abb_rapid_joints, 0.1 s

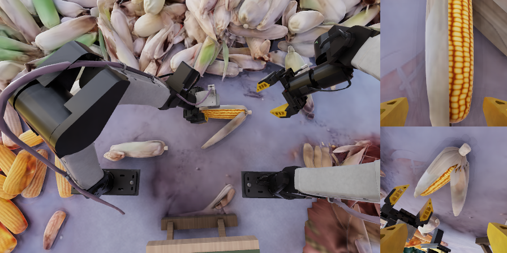R joints -11 95 60 -64 -28 37, 256 -234 175, -4 49 -87, -76 -57 -29, 72. L joints -39 120 54 3 30 42, 267 -51 53, 1 -63 -77, -100 -2 1, 65. Camera 54 -5 660, 23 2 -97, 2 -100 -1
T_ROB_R: MoveAbsJ [-10.5,94.6,60.2,-64.0,-28.1,37.2], vmax, fine, tool0;
T_ROB_R: g_MoveTo 72.1;
T_ROB_L: MoveAbsJ [-39.3,119.6,54.2,3.1,29.6,41.8], vmax, fine, tool0;
T_ROB_L: g_MoveTo 65.2;

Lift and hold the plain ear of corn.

T_ROB_R: MoveAbsJ [-10.7,94.7,59.9,-64.0,-28.6,52.5], vmax, fine, tool0;
T_ROB_L: MoveAbsJ [-41.1,121.8,55.0,5.2,28.6,39.9], vmax, fine, tool0;
T_ROB_L: g_MoveTo 65.7;
